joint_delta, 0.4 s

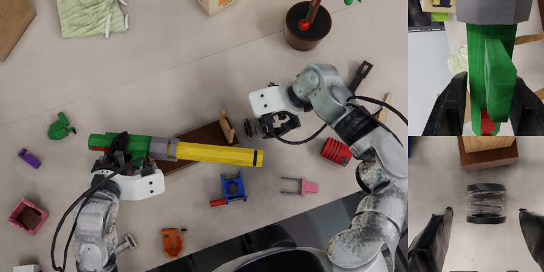R joints -48 -50 40 23 8 16 78, 315 -153 50, 3 50 -87, 100 -7 -1, 61. L joints -16 33 5 -29 42 -2 -70, 326 122 151, 75 -40 -52, -50 17 -85, 30. Camera 66 65 940, 28 -10 -96, -33 -94 0

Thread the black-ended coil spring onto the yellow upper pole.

R517534513518486490458501 L500500500500500500500470
